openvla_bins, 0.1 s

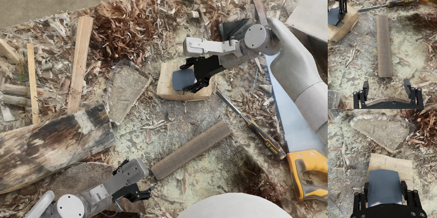R 66 -89 1162, -69 30 66, -11 -94 31, 60. L -57 170 1029, 58 -19 79, 56 80 -22, 69. Camera 1164, 0 -27 -96

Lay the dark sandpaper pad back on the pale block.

128 128 129 128 128 128 69 128 128 128 128 128 128 255
